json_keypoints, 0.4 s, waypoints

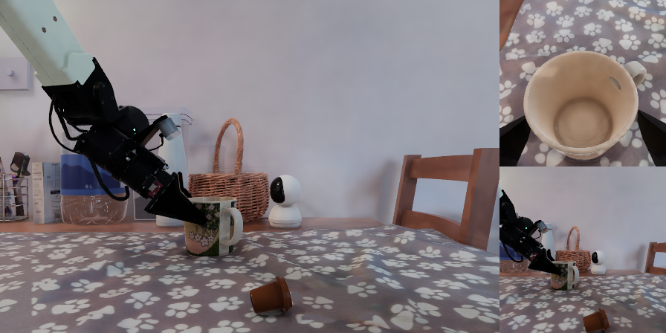R 449 -235 60, 11 -79 -61, -99 -16 2, 87. Camera -51 -313 131, 100 0 0, 0 -100 -1
{"arm": {"points": [435.5, -141.0, 133.0, 502.0, -226.9, 59.1, 396.3, -243.7, 60.9]}}

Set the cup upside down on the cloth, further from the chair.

{"arm": {"points": [438.4, -153.4, 122.7, 505.8, -238.1, 48.2, 400.3, -255.9, 49.9]}}
